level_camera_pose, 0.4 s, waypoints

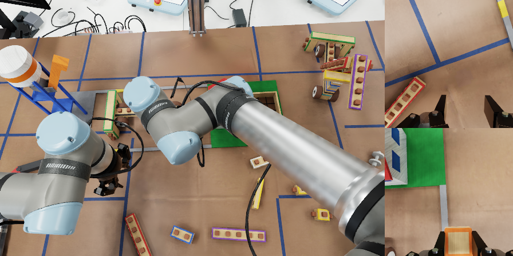R -56 738 276, 23 97 0, -1 0 -100, 31. L -231 683 160, 2 100 -1, 35 0 94, 47. Camera 828, -5 91 41, 100 5 0
R486684319523597500499500400031 L442671290502600499535500594047

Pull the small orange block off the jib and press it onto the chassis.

R465682345523597501502500400000 L440670291500600500536500593047
